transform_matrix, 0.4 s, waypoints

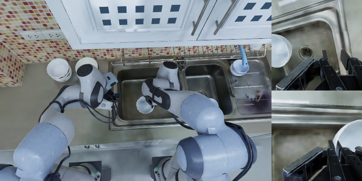R 365 -179 121, -30 18 -94, 0 98 19, 8. L 386 59 205, -8 -20 -98, 23 95 -22, 32. Camera 58 -53 1210, 35 -2 -93, -6 -100 0
right matrix: -0.955 0.002 -0.298 0.365 -0.054 0.983 0.178 -0.179 0.293 0.186 -0.938 0.121; gripper: 0.008
left matrix: -0.969 0.233 -0.083 0.386 0.246 0.948 -0.203 0.059 0.031 -0.217 -0.976 0.205; gripper: 0.032

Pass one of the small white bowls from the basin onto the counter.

right matrix: -0.941 0.168 -0.293 0.366 0.090 0.961 0.262 -0.132 0.325 0.220 -0.920 0.125; gripper: 0.000
left matrix: -0.945 0.253 -0.206 0.402 0.296 0.931 -0.214 0.019 0.138 -0.263 -0.955 0.186
